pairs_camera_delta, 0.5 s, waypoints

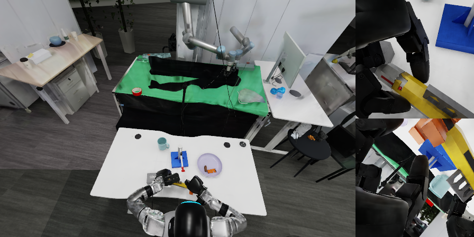R 102 434 1008, 8 23 97, -91 -38 17, 43, tips -11 57 132, -10 110 130, -48 45 62. L -48 434 1058, 37 77 52, -16 61 -78, 27, tips 5 -71 131, 6 -103 130, -40 -46 63. Camera 1163, 2 -66 -75

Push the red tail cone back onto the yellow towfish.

R: position x=+28 y=+5 z=-3 rotation rx=-9.8 ry=+1.2 rz=+21.8 grip=+9 thumb thumb_x=+0 thumb_y=-1 thumb_z=+0 index index_x=+0 index_y=+1 index_z=+0 | L: position x=+5 y=-5 z=+4 rotation rx=+4.6 ry=-1.3 rz=-4.1 grip=-27 thumb thumb_x=+0 thumb_y=+0 thumb_z=+0 index index_x=+0 index_y=+0 index_z=+0
